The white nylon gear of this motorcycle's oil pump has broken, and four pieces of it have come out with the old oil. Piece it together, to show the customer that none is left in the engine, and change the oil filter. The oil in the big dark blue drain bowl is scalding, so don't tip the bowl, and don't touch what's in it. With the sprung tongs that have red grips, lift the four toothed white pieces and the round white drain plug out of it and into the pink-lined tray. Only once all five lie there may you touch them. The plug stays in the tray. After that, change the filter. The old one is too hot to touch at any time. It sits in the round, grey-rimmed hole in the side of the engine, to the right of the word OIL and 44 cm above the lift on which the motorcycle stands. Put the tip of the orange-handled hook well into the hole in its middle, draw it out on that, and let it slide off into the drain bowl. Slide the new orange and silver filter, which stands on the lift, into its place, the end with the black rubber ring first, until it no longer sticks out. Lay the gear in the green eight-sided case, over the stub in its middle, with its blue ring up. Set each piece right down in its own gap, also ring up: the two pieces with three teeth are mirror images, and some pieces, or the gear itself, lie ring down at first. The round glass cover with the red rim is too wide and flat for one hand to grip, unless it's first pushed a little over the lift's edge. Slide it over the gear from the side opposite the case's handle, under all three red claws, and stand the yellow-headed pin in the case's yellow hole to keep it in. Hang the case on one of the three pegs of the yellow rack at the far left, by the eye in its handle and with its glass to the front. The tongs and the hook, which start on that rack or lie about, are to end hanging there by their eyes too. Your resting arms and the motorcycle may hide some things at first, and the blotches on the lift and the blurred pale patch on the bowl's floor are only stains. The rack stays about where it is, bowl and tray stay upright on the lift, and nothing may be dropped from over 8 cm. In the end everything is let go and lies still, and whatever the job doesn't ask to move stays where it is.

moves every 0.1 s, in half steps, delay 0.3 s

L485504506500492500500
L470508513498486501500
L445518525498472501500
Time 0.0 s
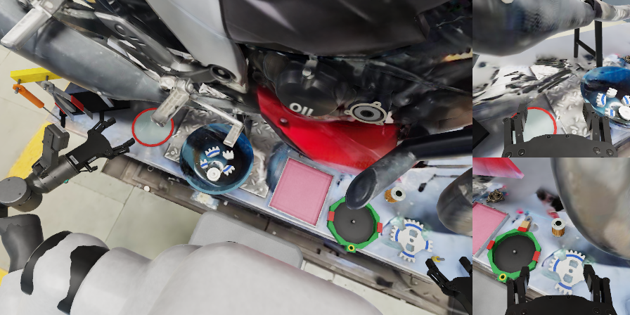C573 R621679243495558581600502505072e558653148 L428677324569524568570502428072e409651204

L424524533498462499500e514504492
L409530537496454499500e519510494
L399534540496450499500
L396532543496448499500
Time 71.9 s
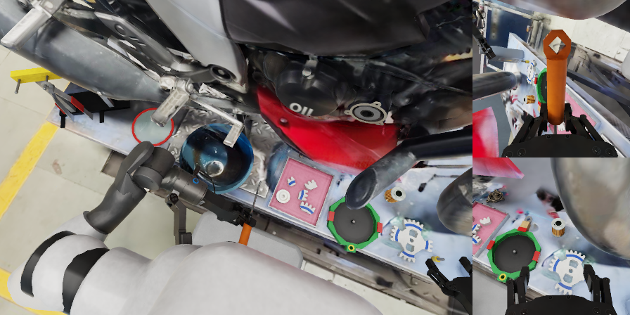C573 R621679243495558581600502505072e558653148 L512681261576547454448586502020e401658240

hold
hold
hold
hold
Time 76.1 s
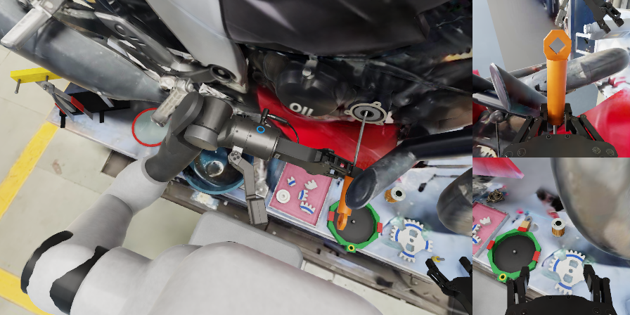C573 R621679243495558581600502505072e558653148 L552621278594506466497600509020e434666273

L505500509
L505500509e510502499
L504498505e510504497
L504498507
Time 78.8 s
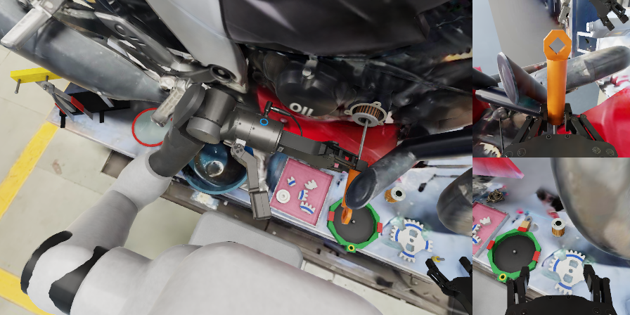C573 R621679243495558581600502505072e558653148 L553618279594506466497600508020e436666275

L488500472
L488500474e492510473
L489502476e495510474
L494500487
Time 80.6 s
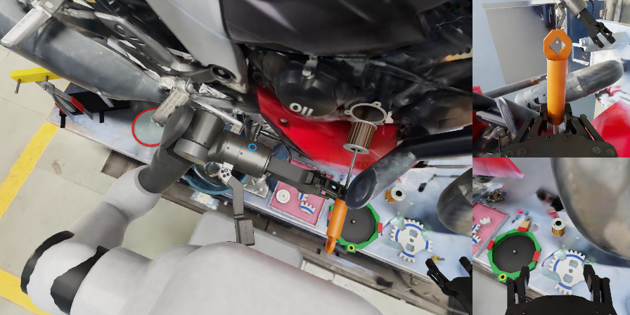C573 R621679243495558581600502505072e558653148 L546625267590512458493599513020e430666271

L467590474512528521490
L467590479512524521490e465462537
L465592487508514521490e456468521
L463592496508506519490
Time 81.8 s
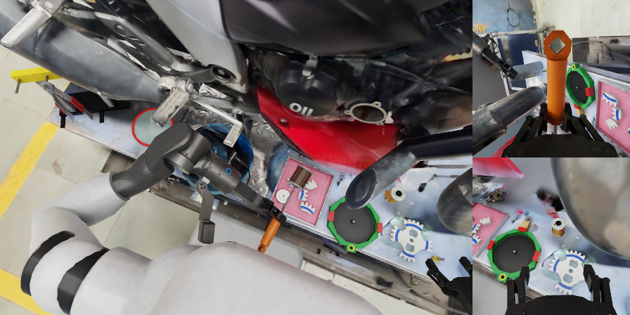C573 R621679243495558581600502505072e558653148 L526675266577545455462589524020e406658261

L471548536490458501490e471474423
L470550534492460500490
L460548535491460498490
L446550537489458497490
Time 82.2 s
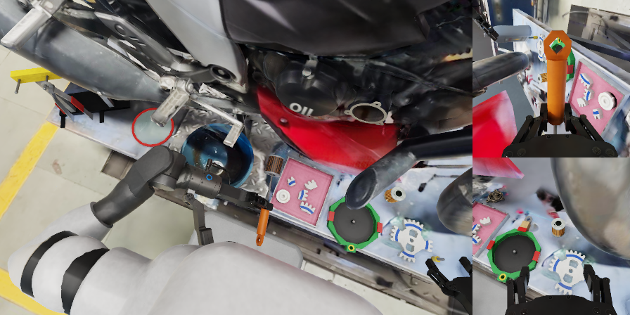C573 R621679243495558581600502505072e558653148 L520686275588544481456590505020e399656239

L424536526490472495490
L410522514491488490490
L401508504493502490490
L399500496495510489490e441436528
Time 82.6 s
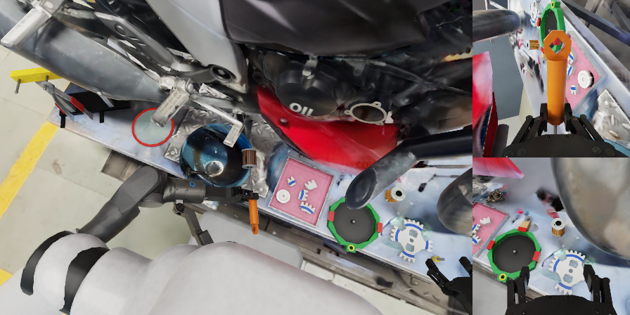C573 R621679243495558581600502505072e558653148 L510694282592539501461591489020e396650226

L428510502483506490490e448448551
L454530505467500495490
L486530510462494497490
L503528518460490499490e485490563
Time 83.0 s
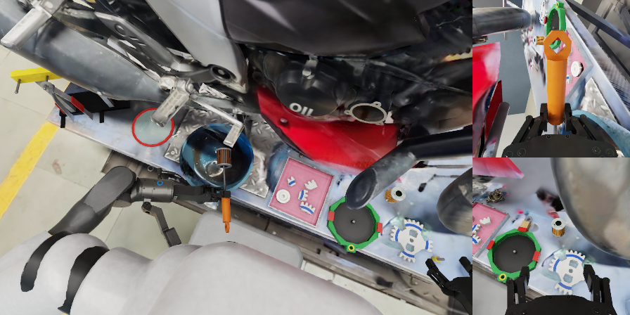C573 R621679243495558581600502505072e558653148 L493694283595531496469594483020e389642227

L508510521462492499490e480480575
L501500516463498501490
L502488520462498499490
L500486523462498499490
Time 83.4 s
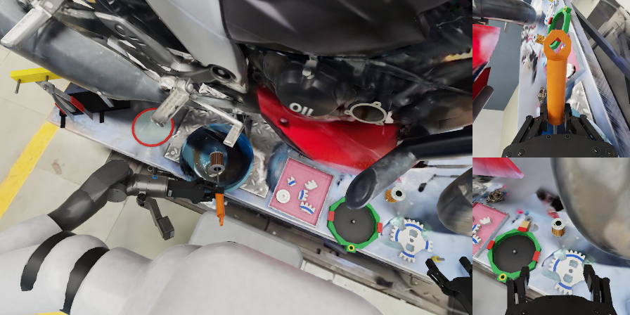C573 R621679243495558581600502505072e558653148 L492697286596526494474585455020e385638238

L499482525462500499490
L498478528462500499490
L496476530462500499490
L496476530462500499490
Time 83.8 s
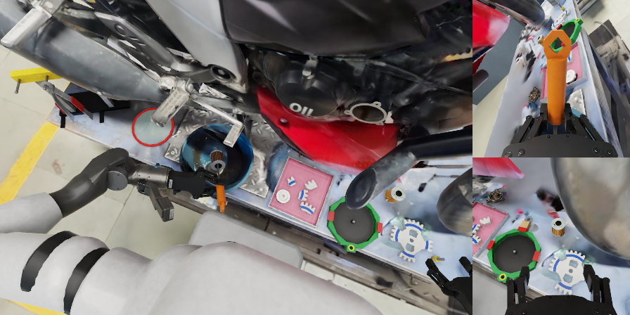C573 R621679243495558581600502505072e558653148 L492693291597521489477569432020e383634251

L497476518477500498490
L499478502492500500490
L501474489
L502472485
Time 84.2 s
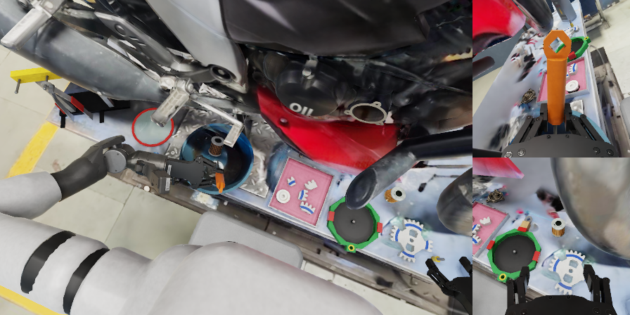C573 R621679243495558581600502505072e558653148 L492688295598516485479552417020e382630260

L500474485
L500478485e491476498
L500488492e494490495
L501496496
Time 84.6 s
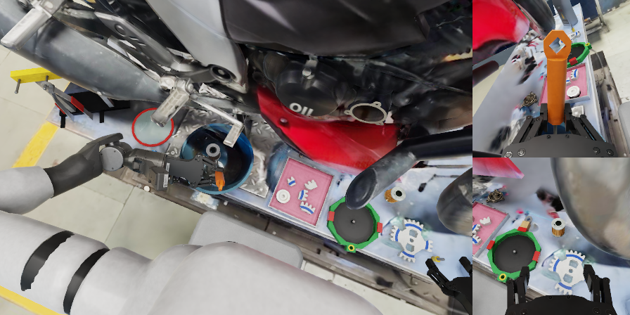C573 R621679243495558581600502505072e558653148 L492683294598516485479550416020e381624262

hold
hold
hold
R495512518501504496500
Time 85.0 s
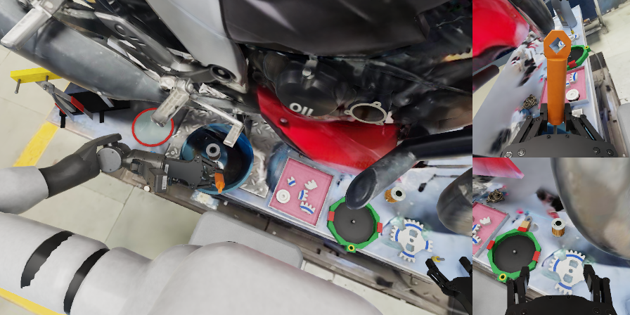C573 R621679243495558581600502505072e557653149 L492681293598516485479550416020e380621262

R488522537501510489500
R472536567505514482500e449512511
R465546587506518477500e437518519
R453558597506520477500
R454556607509522474500
R451556610510524476500
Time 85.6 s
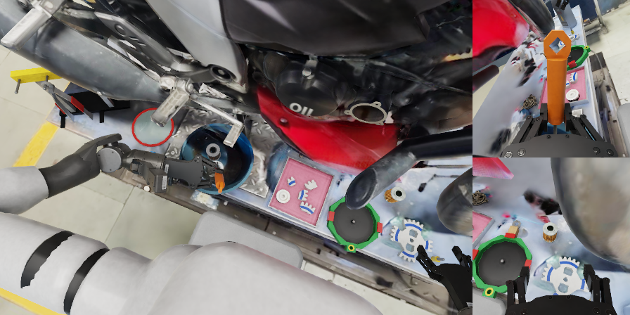C573 R619687254513557581599489493072e548656152 L492681293598516485479550416020e380621262

R451558610510526478500e459522545
R463558594514534490500e468520547
R470560575516538499500
R490546545522542512500
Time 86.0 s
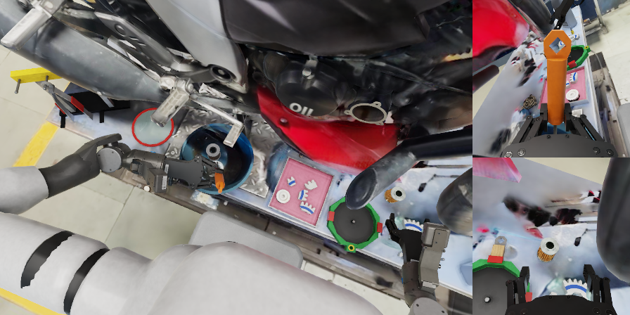C573 R614698274540547579591470472072e535661162 L492681293597516485479550416020e380621262

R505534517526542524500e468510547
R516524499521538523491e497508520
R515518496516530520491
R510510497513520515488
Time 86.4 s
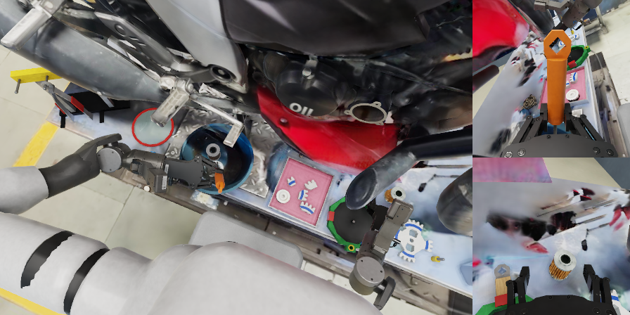C573 R612707283560540570579483442072e527664172 L492681293597516485479550416020e380621262

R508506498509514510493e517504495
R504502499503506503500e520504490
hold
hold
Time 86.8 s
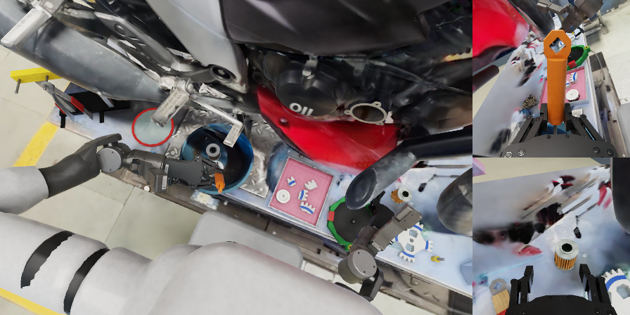C573 R615710281567541562569497428059e527665174 L492681293597516485479550416020e380621262

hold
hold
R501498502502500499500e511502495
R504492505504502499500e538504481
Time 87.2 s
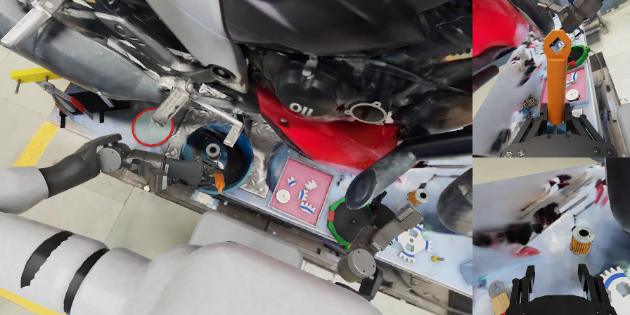C573 R615710282567541563569497428059e529665173 L492681293597516485479550416020e380621262

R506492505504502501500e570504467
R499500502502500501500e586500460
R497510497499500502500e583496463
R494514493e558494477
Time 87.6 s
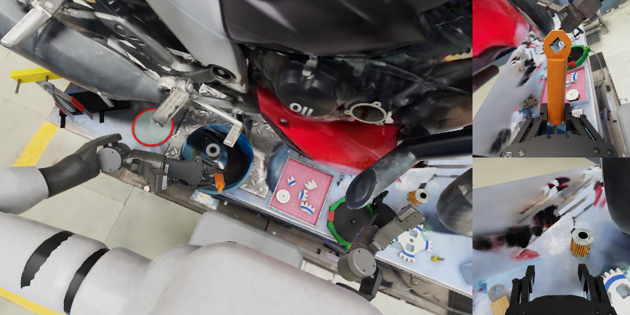C573 R616709282567540562568499427059e535666170 L492681293597516485479550416020e380621262

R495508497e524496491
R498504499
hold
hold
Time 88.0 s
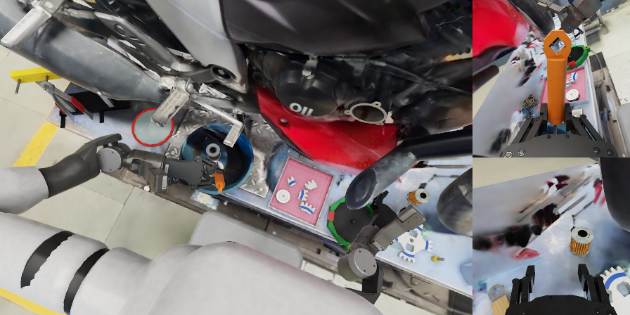C573 R615710282567540562568500427059e547665165 L492681293597516485479550416020e380621262

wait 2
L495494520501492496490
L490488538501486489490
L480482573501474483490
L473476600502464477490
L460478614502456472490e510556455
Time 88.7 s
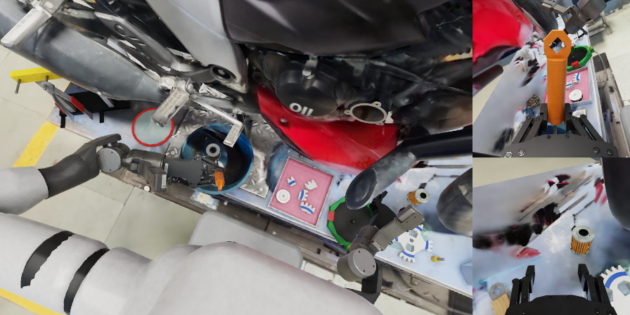C573 R615710282567541562568500427059e548665165 L492679296599512489484551415020e380623261

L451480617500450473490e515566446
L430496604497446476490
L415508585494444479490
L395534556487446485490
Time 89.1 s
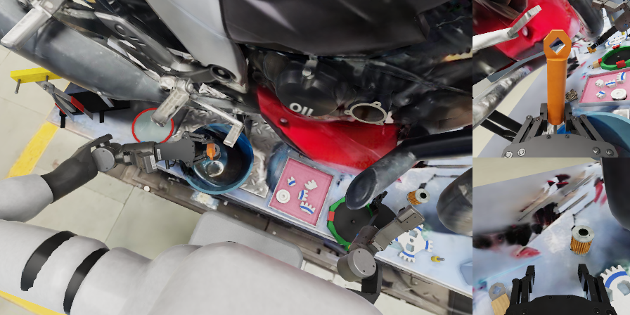C573 R615710282567541562568500427059e548665165 L485674317598494519519551416020e382630254

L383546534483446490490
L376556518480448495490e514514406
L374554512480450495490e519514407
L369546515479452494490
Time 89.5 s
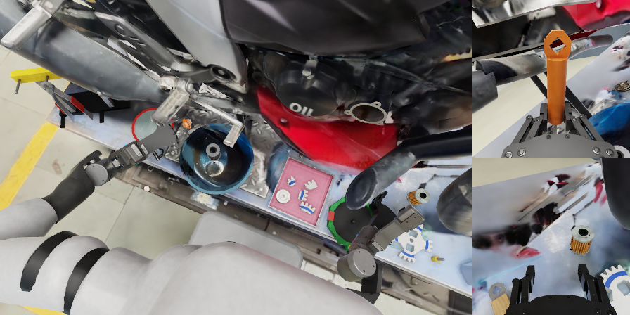C573 R615710282567541562568500427059e548665165 L465678331582485555556541428020e384637240

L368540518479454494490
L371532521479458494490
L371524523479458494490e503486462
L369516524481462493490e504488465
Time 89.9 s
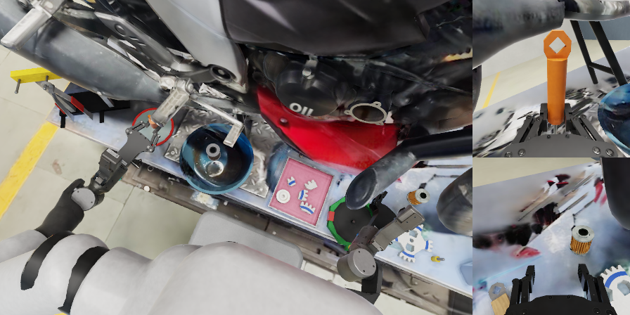C573 R615710282567541562568500427059e548665165 L439687335558492581579528446020e386637227

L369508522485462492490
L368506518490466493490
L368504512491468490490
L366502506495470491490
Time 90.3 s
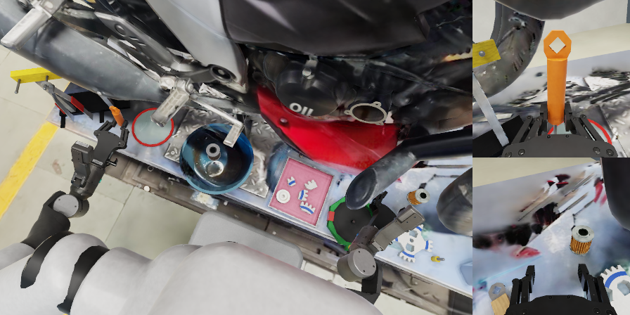C573 R615710282567541562568500427059e548665165 L413691340532501595593517468020e386634221

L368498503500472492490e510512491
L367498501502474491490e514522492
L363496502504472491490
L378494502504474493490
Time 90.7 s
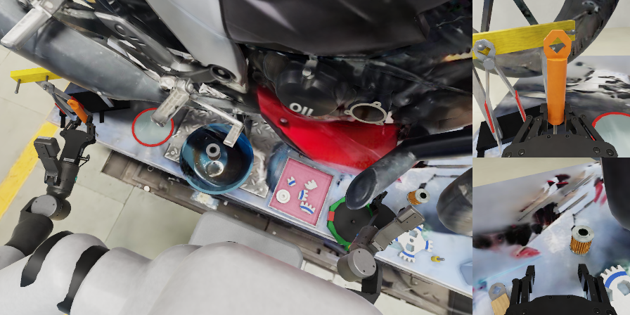C573 R615710282567541562568500427059e548665165 L389691342513503599599509486020e385633220

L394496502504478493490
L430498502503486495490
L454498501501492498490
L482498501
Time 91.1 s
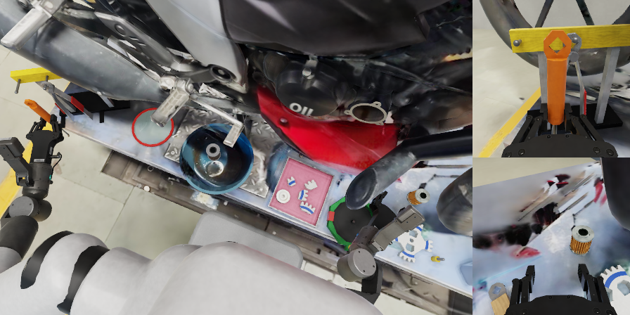C573 R615710282567541562568500427059e548665165 L362690342494501600600501506020e387636220

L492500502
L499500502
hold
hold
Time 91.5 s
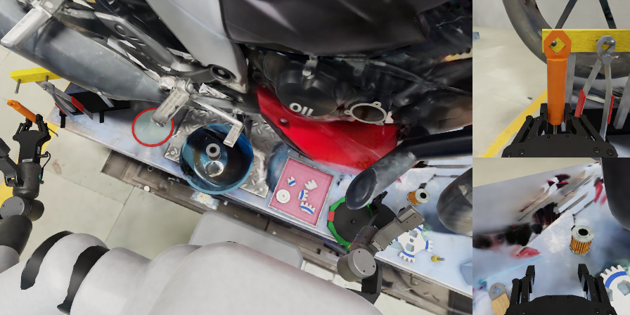C573 R615710282567541562568500427059e548665165 L356690342490500600600500510020e387637221

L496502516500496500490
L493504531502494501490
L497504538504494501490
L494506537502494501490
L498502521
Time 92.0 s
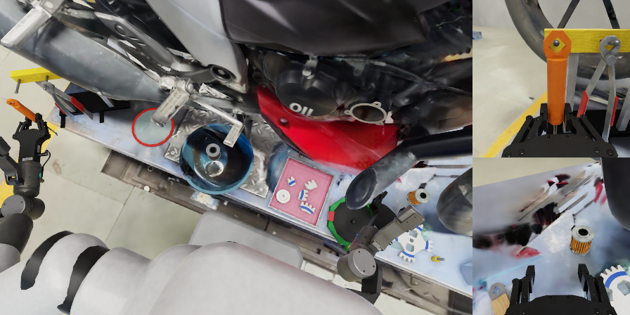C573 R615710282567541562568500427059e548665165 L355691344488500599599500512020e388639223

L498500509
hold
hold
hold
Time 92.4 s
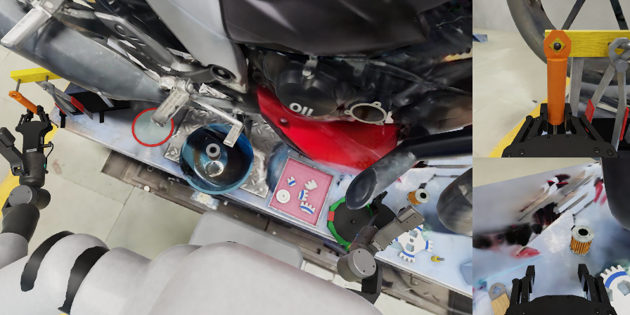C573 R615710282567541562568500427059e548665165 L355691349485499599599500515020e388641227

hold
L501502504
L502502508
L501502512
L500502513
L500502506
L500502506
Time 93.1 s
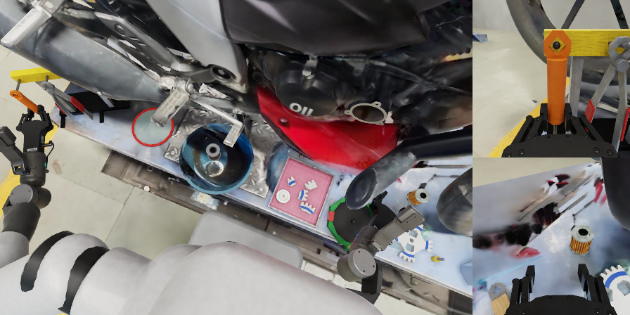C573 R615710282567541562568500427058e548665165 L355692350485499599599500515020e388642228

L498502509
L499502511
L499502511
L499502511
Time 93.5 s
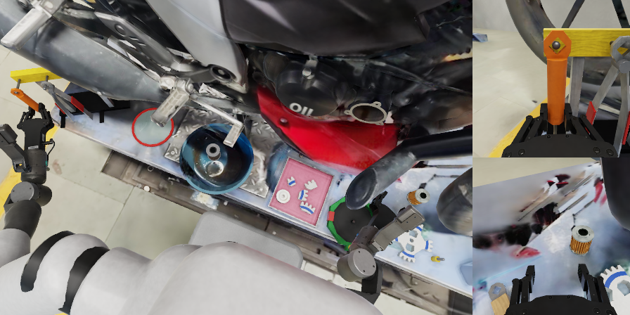C573 R615710282567541562568500427058e548665165 L355692352485499599599500515020e388642229

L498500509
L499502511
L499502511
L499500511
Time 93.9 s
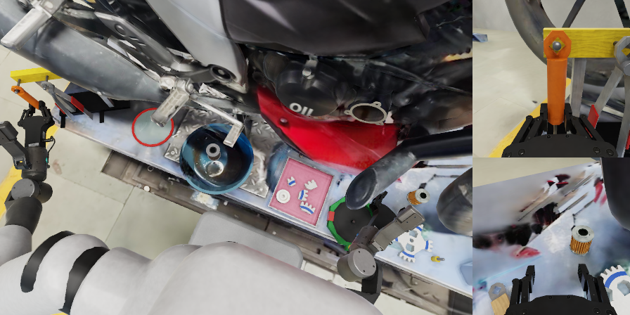C573 R615710282567541562568500427058e548665165 L354692354485499599599500515020e388643231

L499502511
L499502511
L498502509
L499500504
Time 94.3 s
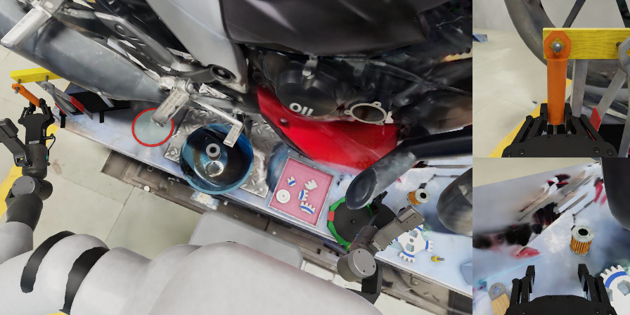C573 R615710282567541562568500427058e548665165 L354693356485499599599500515020e389644233

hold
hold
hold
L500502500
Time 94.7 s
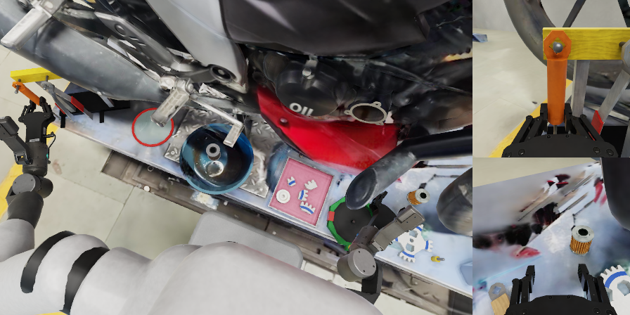C573 R615710282567541562568500427058e548665165 L354693357485499599599500515020e389645234

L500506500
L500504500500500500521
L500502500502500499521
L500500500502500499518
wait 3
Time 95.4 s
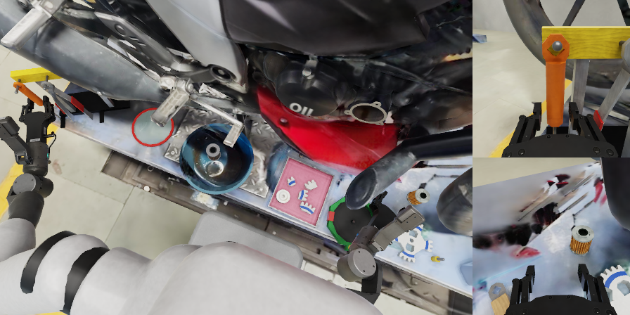C573 R615710282567541562568500427058e547665165 L354693357486498599599500514039e389645234

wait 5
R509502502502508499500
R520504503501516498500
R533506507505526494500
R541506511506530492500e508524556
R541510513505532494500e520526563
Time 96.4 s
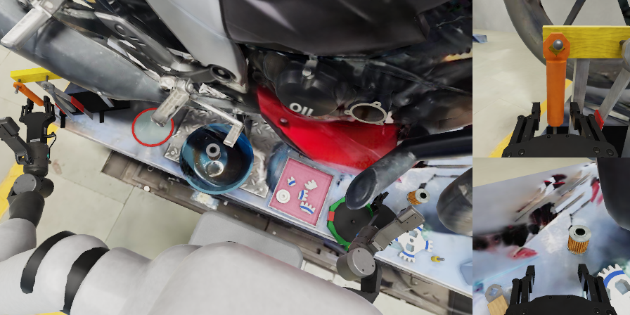C573 R617711281571540558564499423058e547667168 L354693357485498599599500515039e389645234

R542508517504532493500
R540506517506530492500
R538508516505530494500e524516568
R530506510503522497500e534510546
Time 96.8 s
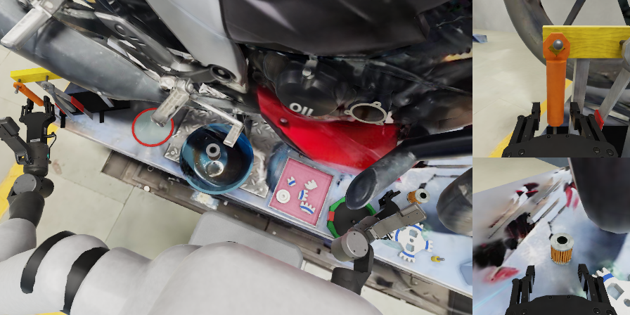C573 R627712282585534541544499410058e548671178 L354693357485498599599500515039e389645234

R517500514503510495500
R506500507
R502500506
R497498505
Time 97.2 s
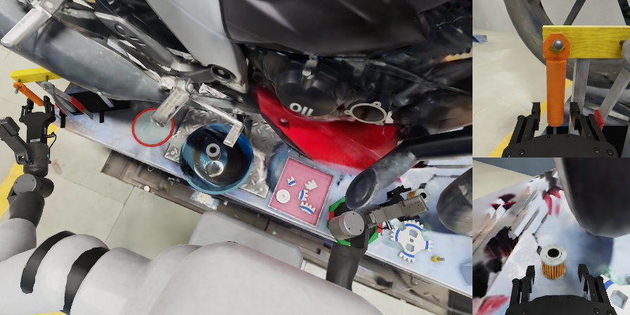C573 R633714283591530528529500404058e551673189 L354693357485498599599500515039e389645234

R497498505
R497498505
R497498505
R497498505
R497496505
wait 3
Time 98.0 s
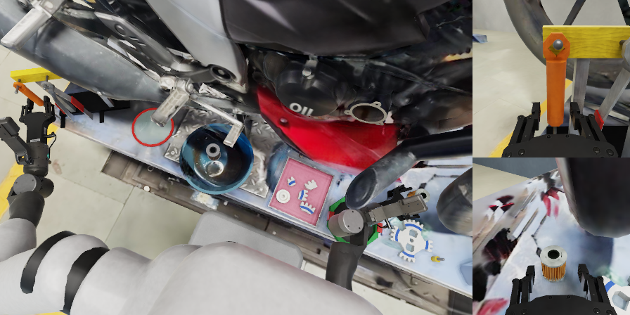C573 R633714283592529527528500404058e551674190 L354693357485498599599500515039e389645234

R503500503
R505502503
R509504502498502501500
R509506502e528500504
R509504502e532500503
R507502504497500497500
R507504502
